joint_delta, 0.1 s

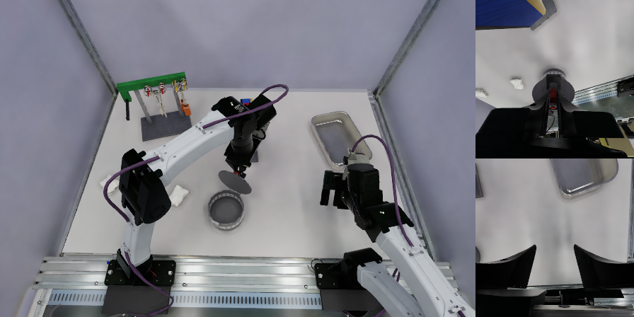R joints 12 43 29 -32 11 11, 223 -283 104, 71 -4 -71, -6 -100 0, 84. L joints -47 117 114 -77 -4 -19, 274 19 166, 17 -9 -98, -46 -89 0, 13. Camera -110 12 854, 52 2 -85, 2 -100 -1

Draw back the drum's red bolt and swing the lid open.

L501507494459519503516
